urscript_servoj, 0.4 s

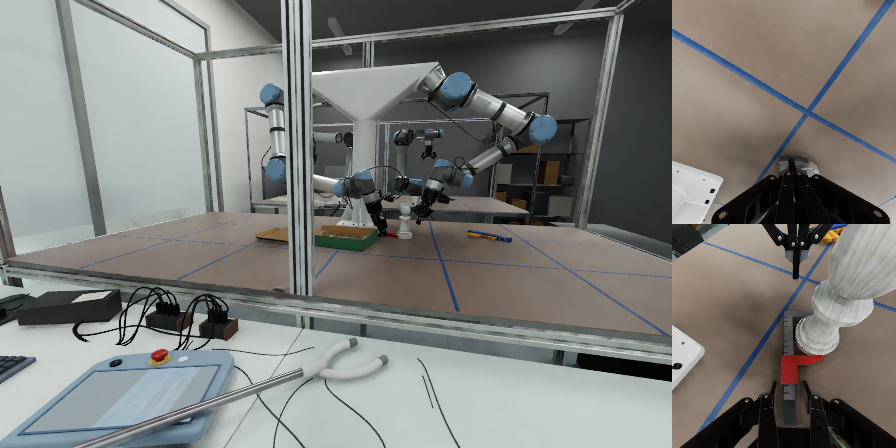R joints 18 -34 67 -61 116 -36, 288 153 21, -19 32 -93, 88 48 -1, 40. L joints -6 -74 -117 -144 -83 155, 207 323 65, 19 -33 -92, 87 48 0, 0. Camera 1688 256 341, -95 -23 -20, -24 97 0
servoj([0.3217, -0.5979, 1.1752, -1.0710, 2.0266, -0.6197]) # right
rq_move(139) # right
servoj([-0.1056, -1.2989, -2.0506, -2.5203, -1.4569, 2.7132]) # left
rq_move(255) # left

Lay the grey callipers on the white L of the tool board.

servoj([0.3280, -0.6089, 1.1856, -1.0731, 2.0324, -0.6227]) # right
